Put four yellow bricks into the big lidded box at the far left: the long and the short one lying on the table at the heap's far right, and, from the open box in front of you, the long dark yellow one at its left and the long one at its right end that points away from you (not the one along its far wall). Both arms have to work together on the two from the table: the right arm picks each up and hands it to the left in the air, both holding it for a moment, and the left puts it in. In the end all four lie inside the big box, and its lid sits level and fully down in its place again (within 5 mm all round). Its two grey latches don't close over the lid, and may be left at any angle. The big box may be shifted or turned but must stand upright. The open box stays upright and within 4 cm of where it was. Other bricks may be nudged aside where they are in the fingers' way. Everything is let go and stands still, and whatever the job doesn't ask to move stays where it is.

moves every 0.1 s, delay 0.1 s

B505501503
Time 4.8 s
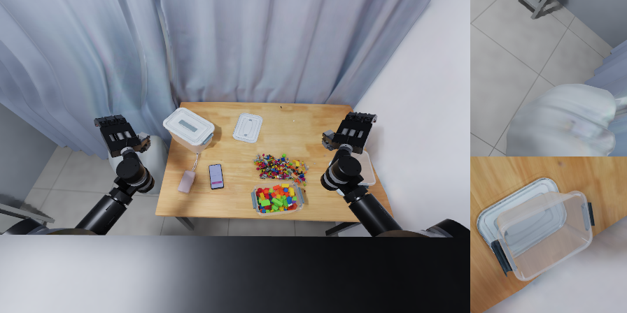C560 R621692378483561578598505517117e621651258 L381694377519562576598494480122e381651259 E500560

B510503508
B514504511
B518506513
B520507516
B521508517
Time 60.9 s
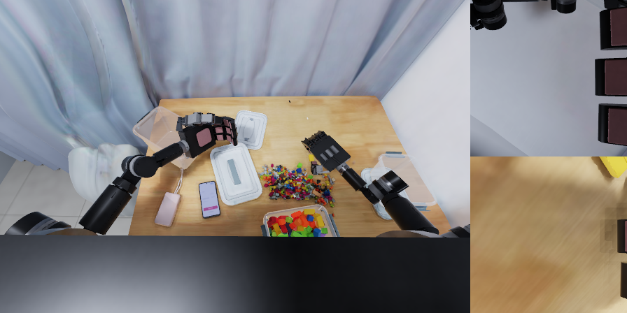C560 R600724378429567522528499596057e640647261 L493644366546435561421439494041e388650263 E500559

R499501499501499500491
R499501500500500500491
R500502501500500500490
R500502501500500500490
R500502501500500500488
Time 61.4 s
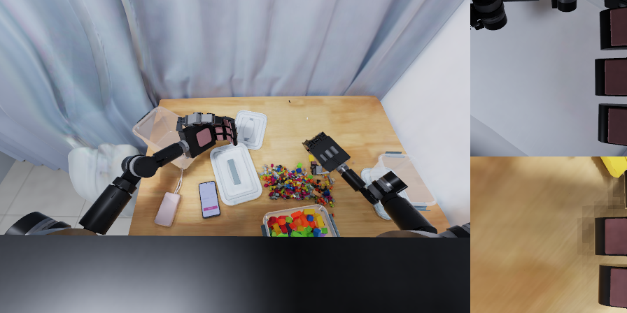C560 R599725378429566522528498596032e639647261 L493644366546435561421439494041e388650263 E500559

R500501500
hold
R500500500 B500500500
hold
hold
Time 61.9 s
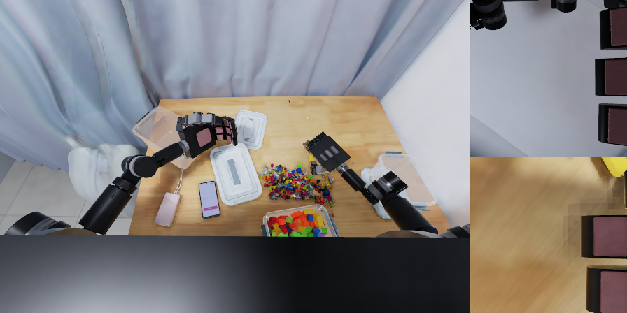C560 R599724378429566522528498596026e640647261 L493644366546435561421439494041e388650263 E500559

hold
R500493500
R500485500
R501483500
R501484500
R500491500
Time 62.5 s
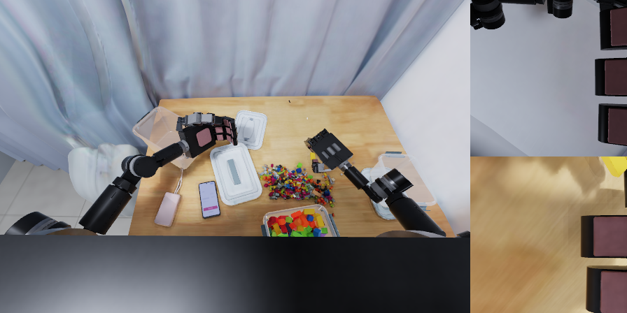C560 R599718378428566522528498596026e644646258 L493644366546435561421439494041e388650263 E500559

R500498499
hold
hold
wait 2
R495492499500499501500
R489484498500499502500
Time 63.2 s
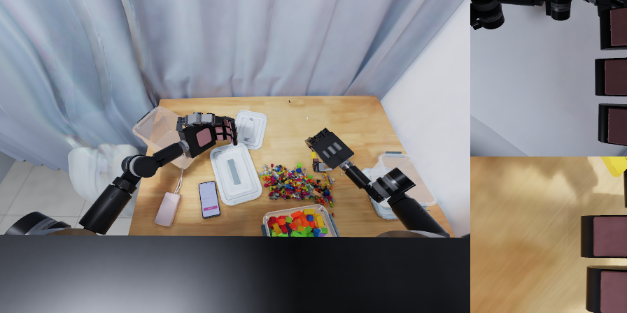C560 R599716378428566522527498596026e646646256 L493644366546435561421439494041e388650263 E500559

R480476496500498504500
R472470494499497505500
R466467493499497505500
R462464492499496506500
R461464492499496506500
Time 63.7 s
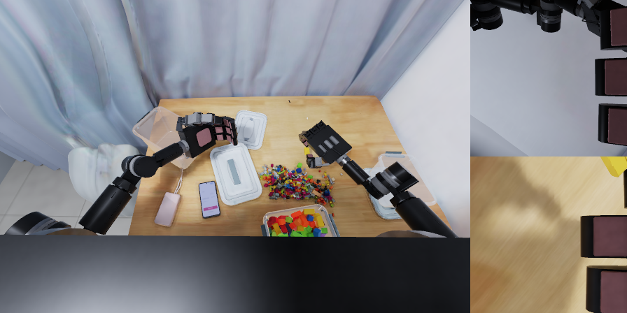C560 R584701375422560517523502597026e651645254 L493644366546435561421439494041e388650263 E500560

R461464493500496506500
R461464493499496507500
R461464493499496506500
R461464492500496506500
R461464492499496507500
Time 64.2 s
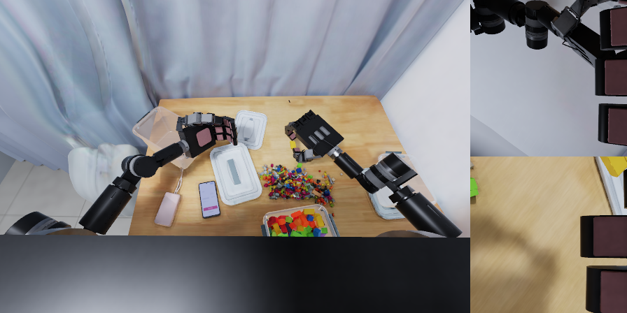C560 R563681371414550510515507599026e653643258 L493644366546435561421439494041e388650263 E500560

R461464492499496506500
R461463493499496506500
R460463492499495507500
R460464492500496507500
R460464493499496506500
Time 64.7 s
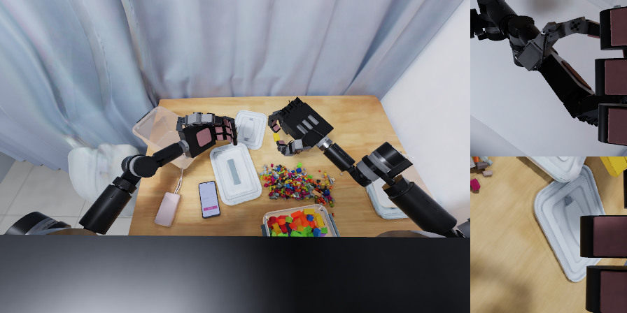C560 R541661366408538502507510599026e650641267 L493644366546435561421439494041e388650263 E500560

R460463492499496506500e487495523
R460463492500496507500
R460463492500496507500
R462465493499496506500
R463466493499496506500
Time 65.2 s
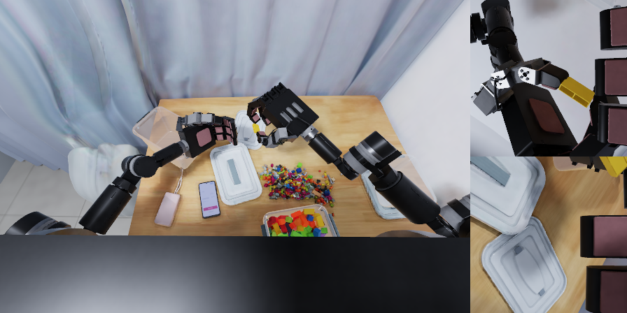C560 R519642362404526495498513599026e641639277 L493644366546435561421439494041e388650263 E500560

R470472494499497505500
R477478495499498504500
R488488497
R497497499
hold
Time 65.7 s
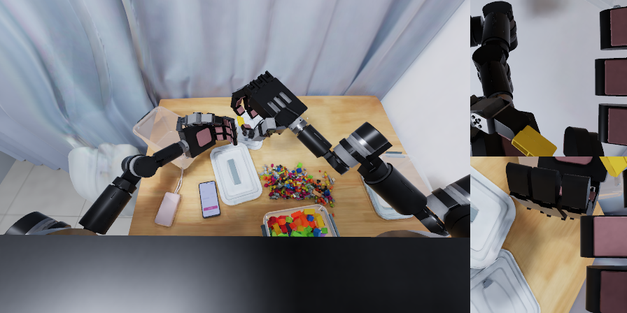C560 R507631359402519490493514599026e633638283 L493644366546435561421439494041e389650263 E500560

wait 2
L505495496498498499500
L511490492497497498500
L515486488496496497500
L517484486495495497500
L517485487497496498500
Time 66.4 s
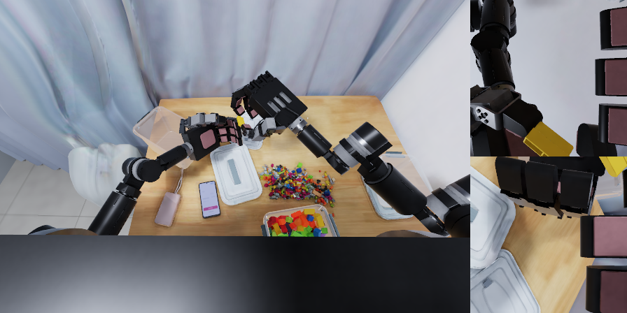C560 R507631359402519490493514599026e633638283 L498639363540437567419441493041e398651256 E500560

L515487490498497498500
L512491493
L509494495
L507495497
L506496498
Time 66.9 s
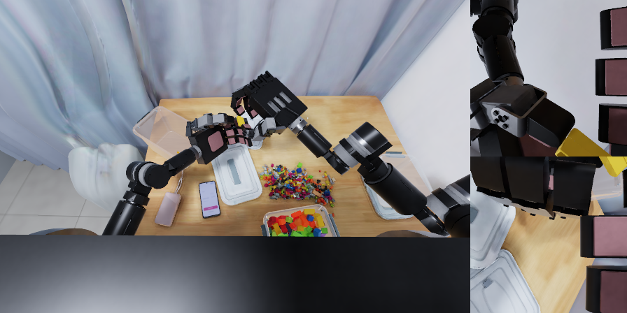C560 R507631359402519490493514599026e633638283 L504633358536438570418443492041e409651248 E500560

L503498499
hold
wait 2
L501501500500500500496
hold
L501501500500500500495
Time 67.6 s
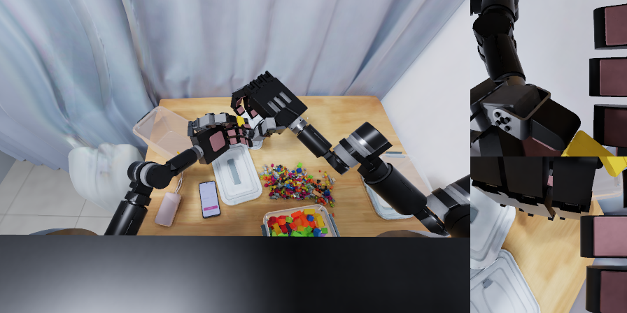C560 R507631359402519490493514599026e633638283 L506633358536438570418443492036e411651248 E500560

L501501500500500500495
L500500500500500500495
L500500500500500500494
hold
hold
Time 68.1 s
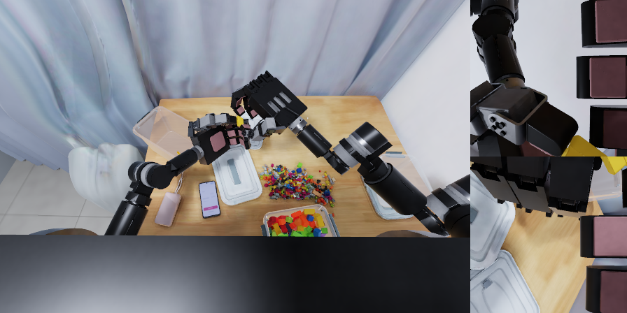C560 R507631359402519490493514599026e633638283 L506633358536438570418443492023e411651248 E500560

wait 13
L500500500500500500495
L500500500500500500495
hold
hold
hold
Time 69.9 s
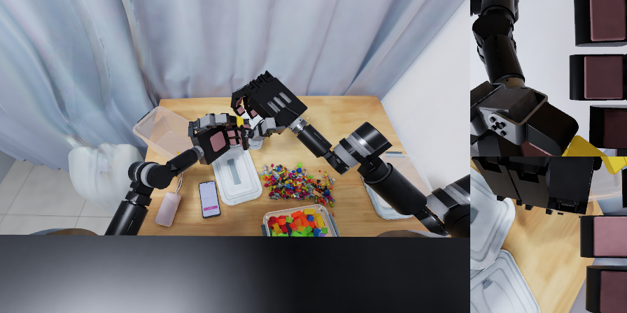C560 R507631359402519490493514599026e633638283 L506633358536438570418443492017e411651248 E500560

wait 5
R500500500500499500516
R500500500500499500516
hold
hold
hold
hold
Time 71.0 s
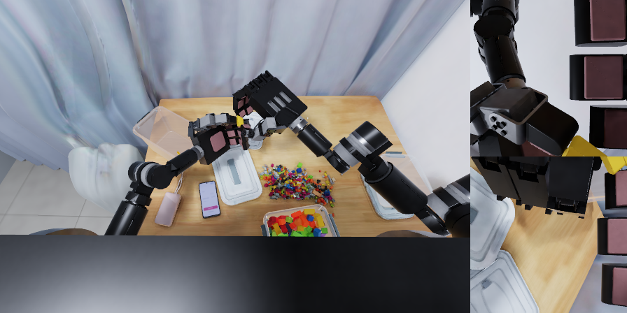C560 R507630359402519490492514599041e634637284 L506633358536438570418443492017e411651248 E500560

hold
R500500500500500500512
R500500500500500500512
R500500499500500500508
R500499498500500500505
R502492496
R503485495
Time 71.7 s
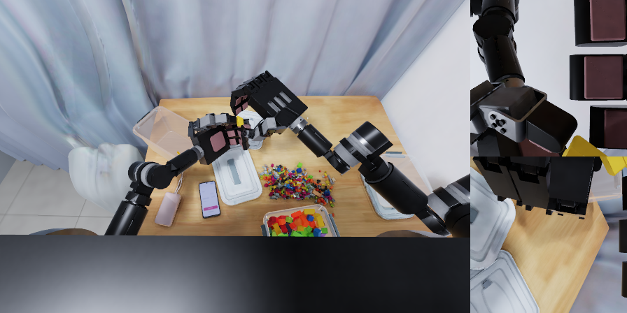C560 R508630359402519490492514599058e635637284 L506633358536438570418443492017e411651248 E500560

R507478496 L499500500
R510473496 L498501501
R524478498 L492505504
R537484499 L486509506
R543497500499501498505 L479514508501501504500
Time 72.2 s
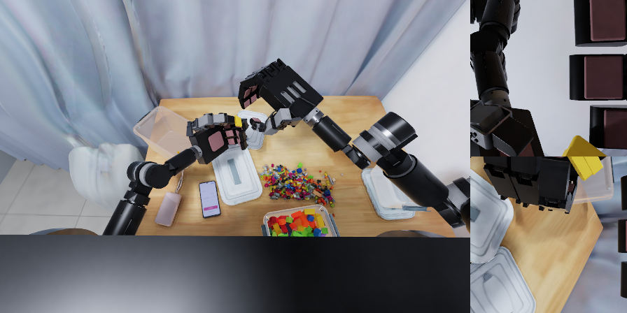C560 R516619356402519489492514599058e644630288 L504634359536438570418443492017e407651250 E500560

R545508499497502496505 L473518510503503509500
R535529493493503492508 L467519512507505518500e455499527
R524547488489504488507 L464519513510507525500
R517552481488502487509 L462518514512509527500
R513552476488499487507e506499496 L461518514511509528500
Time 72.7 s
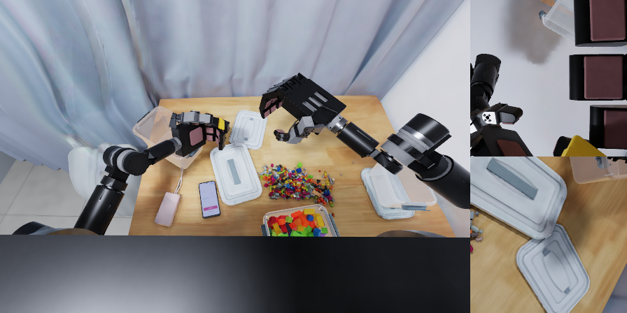C560 R534633352406532490500528596073e661623286 L487645365562446557439421491017e388650262 E500560

R512549468488496486508e505499497 L461517514511509528500
R510546461487495487506 L462517514512509528500
R510542458489492487508 L462518514512508528500
R510539455490489488507 L462517514512509528500
R510533452491487489508e507493501 L462517513511509528500
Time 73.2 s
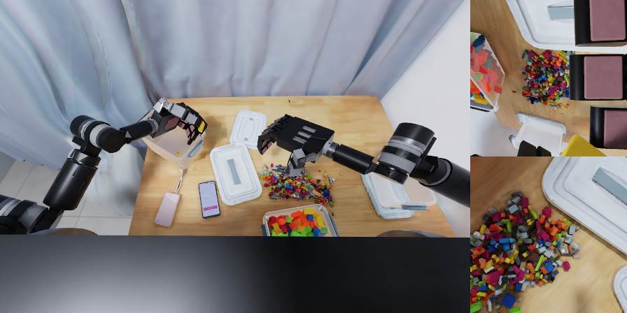C560 R541659332419551471500549587090e665619287 L466656371592480534487404477017e368641278 E500560

R510528448491484490506e505495501 L463517513511508528500
R508523444490483493508 L463518513512509529500
R509518444492481494507 L463518513512509528500
R508512441493479497508e503517479 L464518513511509528500
R507507438493477500506e502519476 L464518513511509528500
